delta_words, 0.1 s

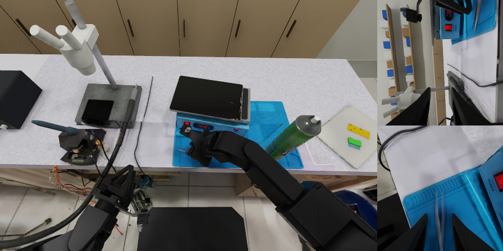R 7 543 222, -55 79 27, 43 -1 90, 33. L -158 459 122, 34 17 93, -6 98 -16, 29. Base. Camera 587, 0 86 50, 100 0 0

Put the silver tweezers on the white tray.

R right 1 down 3 tipaway 0 close 1 L tipaway 0 open 1 B500500500
